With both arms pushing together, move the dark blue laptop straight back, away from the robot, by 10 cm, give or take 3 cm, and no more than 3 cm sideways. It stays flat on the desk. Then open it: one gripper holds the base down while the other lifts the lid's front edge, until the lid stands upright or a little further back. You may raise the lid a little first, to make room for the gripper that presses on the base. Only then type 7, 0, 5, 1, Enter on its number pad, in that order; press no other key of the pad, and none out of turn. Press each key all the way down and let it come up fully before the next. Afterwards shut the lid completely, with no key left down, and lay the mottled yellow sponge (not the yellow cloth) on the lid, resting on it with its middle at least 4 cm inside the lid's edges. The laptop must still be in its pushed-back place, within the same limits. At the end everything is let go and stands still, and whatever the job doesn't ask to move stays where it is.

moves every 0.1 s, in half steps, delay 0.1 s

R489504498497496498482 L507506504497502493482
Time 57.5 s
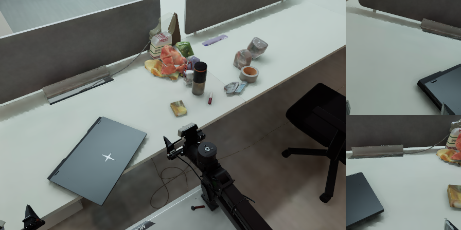C549 R505675379442508581581508558089 L378683307454516588584474548089

R482508496493494496482 L514512511493502489482
R466508491490488494473 L530522521487504480473
R454504488488486493480 L536522525484502473481
R446500485490486494472 L545522526480502476482
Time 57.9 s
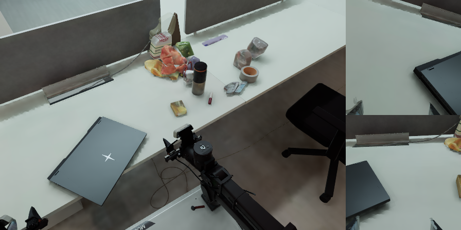C549 R499681377437520575577509563055 L384690310461531587582469548054

R446502485493486493481 L550524526478500479490
R468494494497492498491 L530510516487498487495
R466494493498492496481 L532506513489496495500
R455502486495490492481 L549512519483500497500
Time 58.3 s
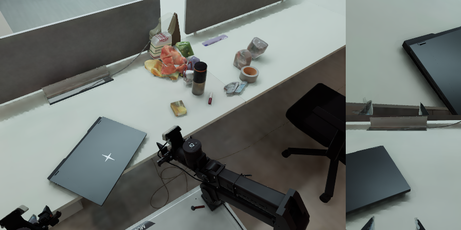C549 R491684374433529568572508569028 L393696313466546582580469551045

R461500487496492495490 L542510516485500498500
R462500489498492496481 L543504515491498504500
R457506485499490494482 L557504514491500511500
R462504486498492496495 L548500513494500510500
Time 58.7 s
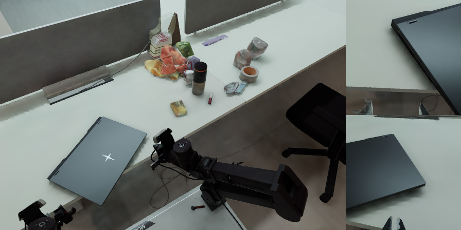C549 R482690370430539560567505574000 L406702315467556576584481551045

R463502484499492497500 L548492511499500513500
R460506480500492496500 L560492509503502518500
R462506481500492496500 L557494507503504518500
R464508482500494496500 L556490504510504518500
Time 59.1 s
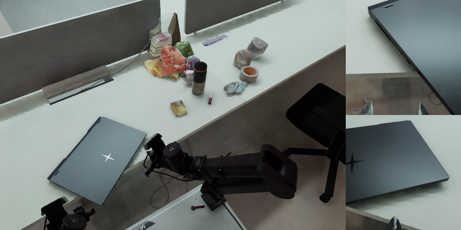C549 R476694365430545555562502579000 L417703316465554577588492546045

R460510480500494496500 L564488502513506520500
R465510481499494497500 L559488504513506517500
R469510486499496497500 L553490502515506514500
R472510488 L548494502514506511500
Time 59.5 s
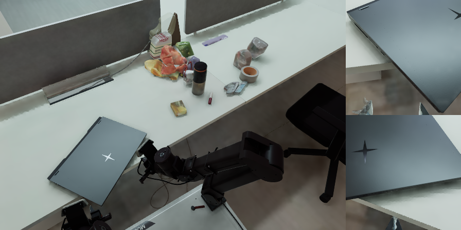C549 R471699361430550551559499581000 L427703315465546581592500540045

R476508490500498500500 L544496501514504508500
R479504492 L537494502513502506500
R481500493499500502500 L529492502511502505500
R483498497 L520496505508500503500
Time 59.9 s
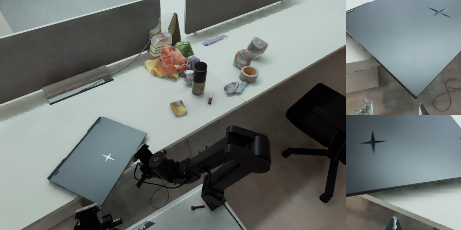C549 R469702359430552549557498582000 L434704315466541585593503536045

R487498499 L512500507504500500500
R489500498501500503500 L509502508
R488500500 L510504506
R489500498499500502500 L510506506500500500500
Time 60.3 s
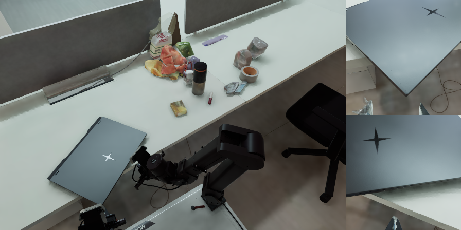C549 R467704358431553549557498582000 L436706316467540585593502536045

R489500498 L512504507
R491498499 L510502506
R492494502 L507500504
R492490502 L505496503
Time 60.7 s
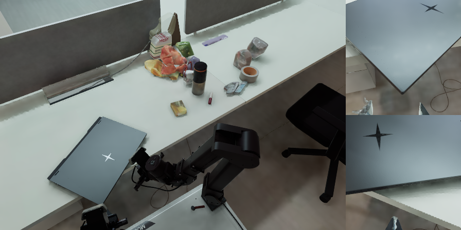C549 R467705358431554548557499582000 L437707316467540585593502536045

R492490502 L505496503
R493492503 L503496502
R493492503 L503496502
R493492503 L503496502
R493492503 L503496502
R494492501 L503496502
R494492501 L503496502
R493492503 L500498500
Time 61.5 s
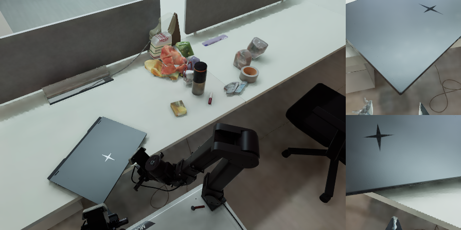C549 R467705358431553548557499582000 L438707317467540585593502536045

R493492503
R493492503
R494492501
R491496504494502494500 L499502502488500497500
R490500505488502485500 L499504506476500492500
R491506504484500481500 L500508507470500488500
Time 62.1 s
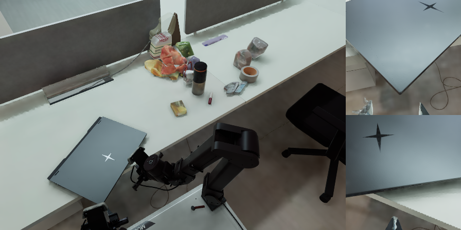C549 R465704358433557547557499582000 L438707317467546582593502536045

R496514502483500478500 L500512504467500489500
R496514502484500476500 L499512502467502489500
R494514501483500478500 L501510503467502489500
R494514501481500477500 L501508503465502488500
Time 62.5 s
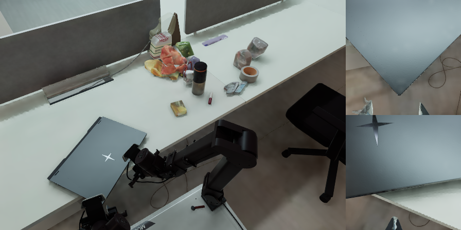C549 R464707359443571541557499582000 L437709318471565571593501537045

R494512501481500477500 L501508503465502488500
R496512502483500478500 L502510501467504489500
R496512502483500478500 L502510501467504489500
R496512502481500477500 L503510502467504489500
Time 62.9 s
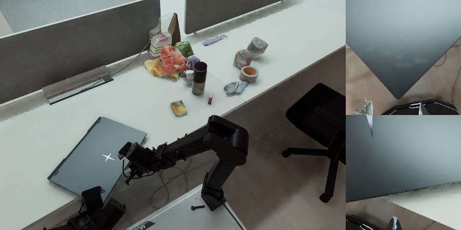C549 R463710360454582533557499582000 L437711319477580555593501537045

R494510501481500477500 L502510504467504489500
R490510505486500482500 L498508511473504490500
R485506509488500485500 L494506517479502492500
R479502515494500491500 L492504524489502495500
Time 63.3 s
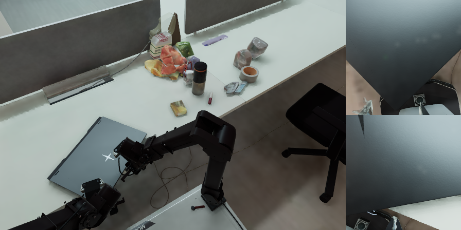C549 R460712361465590525557499582000 L437713321482590541593502537045

R478498517 L491502525495504497500
R480494521 L493492531
R481486526 L492482540
R474478538 L484470556
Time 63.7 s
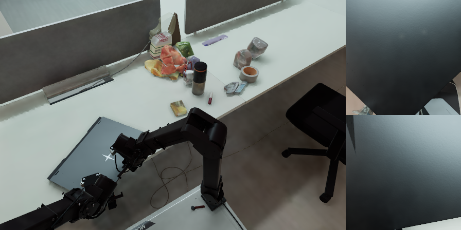C549 R459713363469593521557500582000 L436713323485593535594502534045

R467470553505502508500 L479460576510498504500
R460470557506502509500 L473460585516496505500
R456474553506500509500 L472464586521496504500
R454480547505498510500 L473468582522498502500
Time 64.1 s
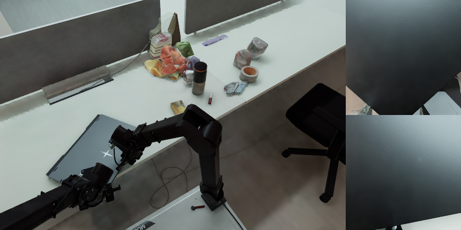C549 R456712372472593522558499581000 L432712330486595529594504534046

R453480546505498510500 L472470584524498503500
R450478547504498512500 L471470585524496503500
R446476549506500513500 L469468592526496504500
R436468557510500518500 L462468603529494506500
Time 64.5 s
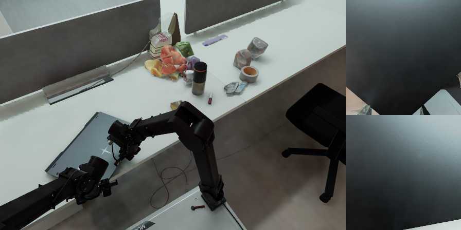C549 R455713375476596517556499583000 L430712331489597523595503532046

R426468570514502523500 L453466617537492509500
R416466582518504528500 L446464629542490512500
R409466594522506533500 L436462641547490515507
R500500500500500500500 L500500500500500500500
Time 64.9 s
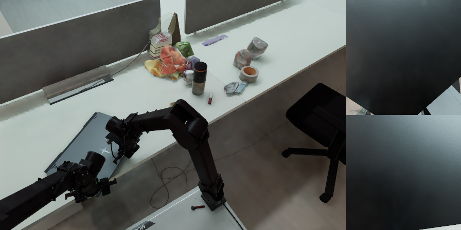C549 R452713379478597514556500583000 L429714333493598518595502530046

R500500500500500500500 L500500500
R515502479491498492500 L519500474493504496500
L505500496
L504498498
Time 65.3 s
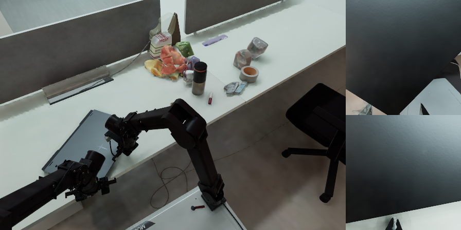C549 R453713378480597514555500583000 L429714331493598516596502529045

L505494503502500497514
R494496491503500507500 L505494503515496502500
R487494483509502515500 L504492505529492506493
R484492481515504521500 L504490509539490510487
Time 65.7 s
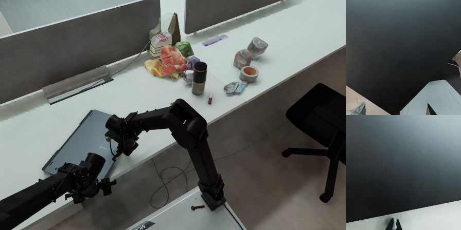C549 R453713377476596516556500583000 L430714331490597522595503531052

R479492480516502524500 L502488515541488509492
R479488503511502516500 L495482530527492505500
R478482524506502509500 L490476543513496501500
R479478534 L485466559507498500500
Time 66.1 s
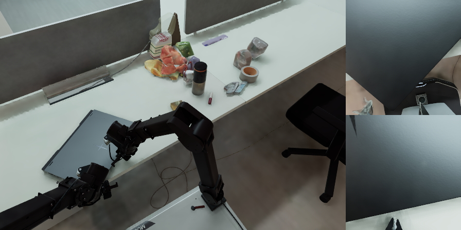C549 R450711376467592522557500582000 L429712335485591538593501536044

R481480538 L484466563
R480484537 L481470568507500500500
R469484542504500505500 L477470580516500501500
R460482546506500509500 L470470590523498500500
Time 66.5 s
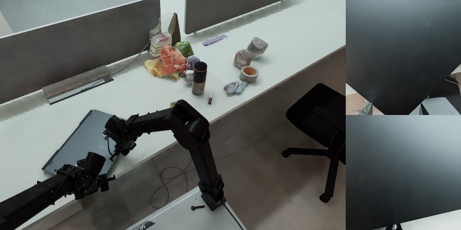C549 R449712382472594520558500582000 L426712338486595527594504534045

R455478545507498511500 L466468597527498502500
R474478515512498522500 L483468551535496508500
R496480483517498529500 L502466504545496511500
R504482474521496534500 L515464479550492514500
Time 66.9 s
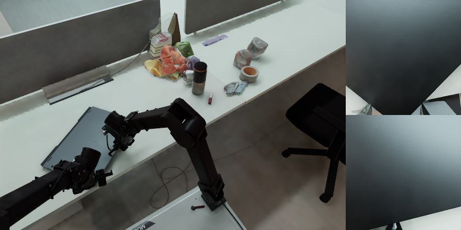C549 R448711383465590525557500582000 L424710341484591539594502534044

R504486482523494535500 L527476460544490513500
R499486497525492536500 L529486476539486513492
R493484503525490536500 L525482501541482514492
R490482508525488536500 L520480522542480512490
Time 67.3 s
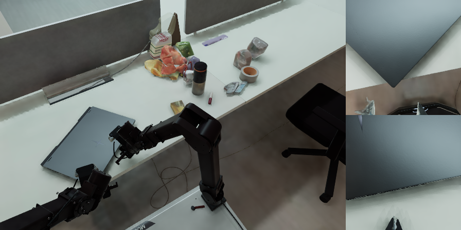C549 R451711379447578533553501585000 L430707336472576558592503540037

R490482513523488538500 L517484525541480514493
R489480514523488538500 L516486527537480516489
R490480513523488538500 L516486527537482516492
R491484511522488537500 L513486525539484517483
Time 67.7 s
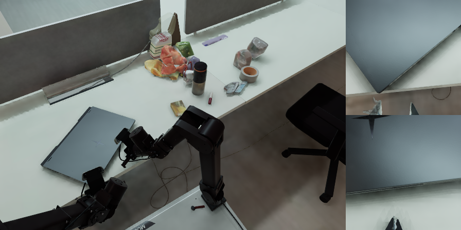C549 R451711380428559537547501588000 L433705340457556571586504550020

R491484511521488539500 L510486525541486518487
R486484510521488539500 L503490518533490516483
R488482509522490540500 L498492511526494511489
R489484507518494535500 L499492506516498508500
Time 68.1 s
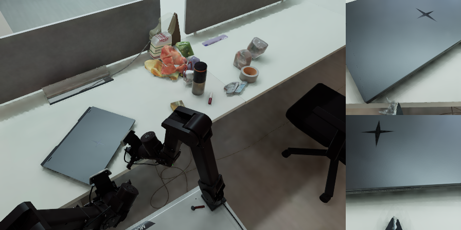C549 R451711382417541537542501591000 L434705343449539577584502555000

R491484504514498527500 L500492504510500504500
R493484503508500517500 L500492504
R496486502505500508500 L499494502
R497490501 L497496501
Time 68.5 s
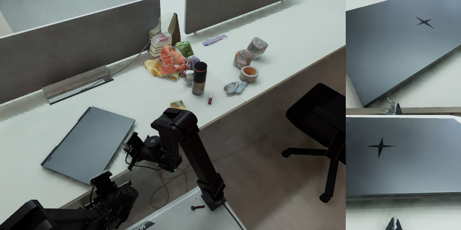C549 R450711382413530539541500591000 L434704343449536578584501554000

R500492500 L497496501
R500492500 L499496502
R497492501 L499496502
R497492501 L499496502
R499492502 L499496502
R499492502 L499494502
R498492499 L499496502
R498492499
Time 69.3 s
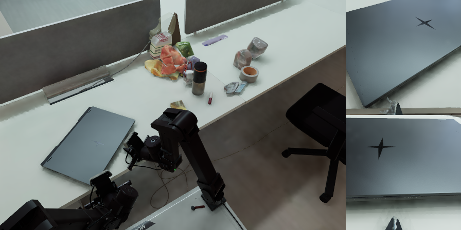C549 R450711382413530539541500591000 L434704343449536578584501554000

R499492502
R499492502
R498492499
R488500504502494504500
R479508508502488504500
R479506508501490503500
R485508502
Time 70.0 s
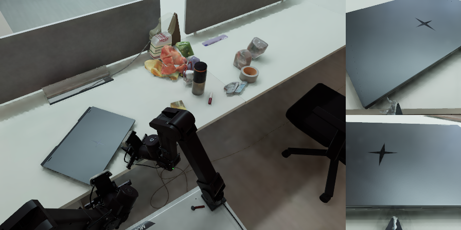C549 R446710384410526535536499593000 L434704343449535578584501554000

R490498501
R491488504
R488480504
R484472507
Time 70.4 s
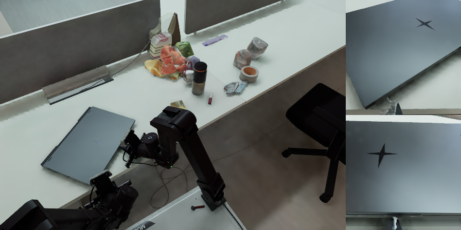C549 R446710384411531534536501593000 L434704343449535578584501555000

R481466507505500508500
R479460508507500511500
R476452509509500515500
R475446510510500518500
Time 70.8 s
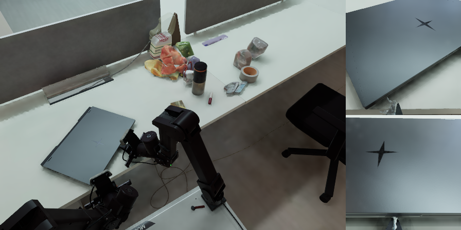C549 R446710384412533534536502593000 L434704343449535578584501555000

R472436511511500521500
R470426510514500523500
R469414512514500523500
R468402513514498523500
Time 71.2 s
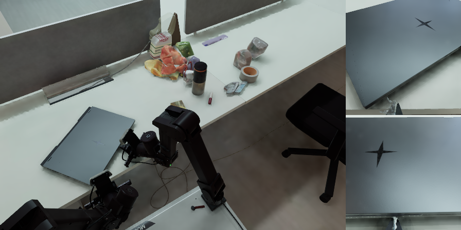C549 R446710384413534535538503592000 L434704343449535578584501555000

R466392514516496524500
R464388513517496525500
R461382514520496529500
R461378514522496530500
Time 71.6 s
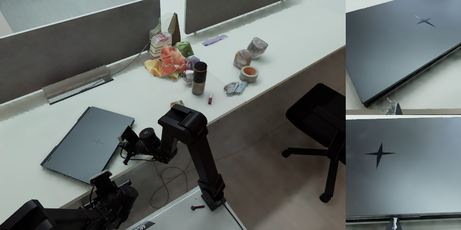C549 R445706385414537534538504592000 L434704343449535578584501555000

R462378512520496529500
R460378511520496529500
R466412509516494524500 L496502502500498500500
R472446506513494517500 L493502507500496500500
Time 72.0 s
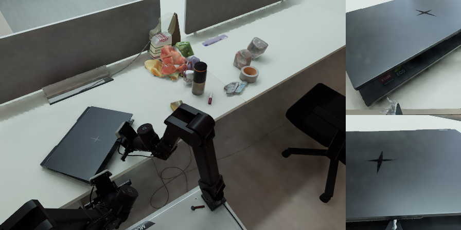C549 R443700386413536535539503592000 L434704343449535578584501555000

R479466503512494512500 L492504509498496499500
R482478503511496509500 L492506505498496499500
R486488503507496507500 L494508501
R490492501507498504500 L497508501497498501500
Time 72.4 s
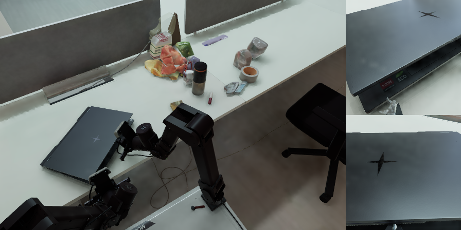C549 R442701386413535534537502593000 L432704345446535577582501557000

R492496502505498503500 L498506503
R494502501505498503500 L496506502
R494504501 L496506502500498500500
R497504501504500505500 L496506502
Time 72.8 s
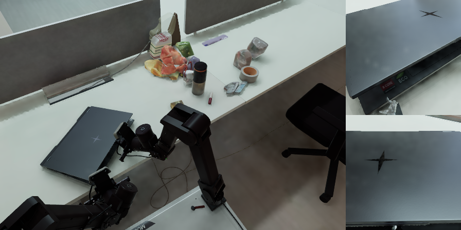C549 R442703386413535534537501593000 L431704346445535576582501558000

R497504501 L497504501
R497504501 L499504502500498500500
L499504502
R497494501 L498504499
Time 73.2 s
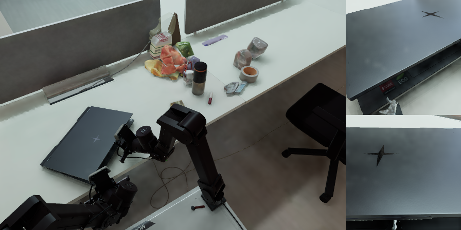C549 R442705386412534534537501593000 L431704346445535576581501558000

R497492501 L498504496
R497494501 L499504497
R497492501 L499504497
R497492501 L499504497
